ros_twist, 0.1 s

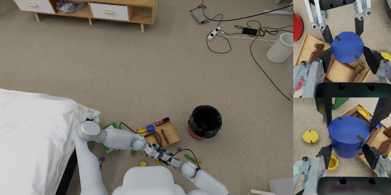R 331 -96 181, 50 57 -66, 85 -46 25, 60. L 332 -77 214, -7 -47 -88, -71 64 -29, 62. Camera 46 -5 1562, 50 0 -87, -3 -100 -1

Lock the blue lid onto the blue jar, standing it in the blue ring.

right_twist: {linear: {x: 0.000, y: 0.000, z: 0.000}, angular: {x: 0.00, y: 0.00, z: 0.00}}
right_gripper: {position: 0.019}
left_twist: {linear: {x: 0.000, y: -0.004, z: -0.003}, angular: {x: 0.01, y: -0.12, z: -0.50}}
left_gripper: {position: 0.021}
